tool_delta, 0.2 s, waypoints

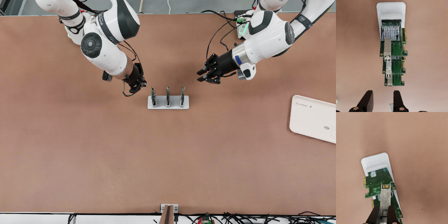R -128 796 414, 28 95 15, 17 -20 96, 13. L 124 763 429, -67 74 -1, -1 -2 -100, 28. Camera 1042, -2 94 33, 100 2 0

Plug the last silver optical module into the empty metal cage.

R479502512498492495488 L500500500500500500500
